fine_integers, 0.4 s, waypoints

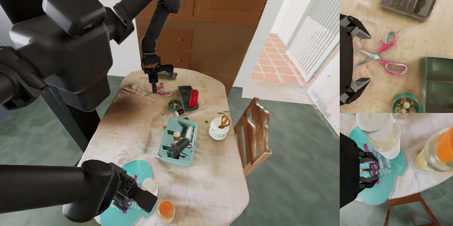R 333 -306 14, 1 0 -100, -12 -99 0, 45. L 132 324 28, 0 0 -100, 55 -84 0, 106. Camera 543 -421 695, -25 64 -73, 93 38 1
33346,-30556,1443,31325,-1882,96,4487,13231,32369,2798,-30109,-8964,53,10609

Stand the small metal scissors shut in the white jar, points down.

33259,-30585,7143,31308,-1883,49,0,13242,32367,2804,-30113,-8954,54,10660
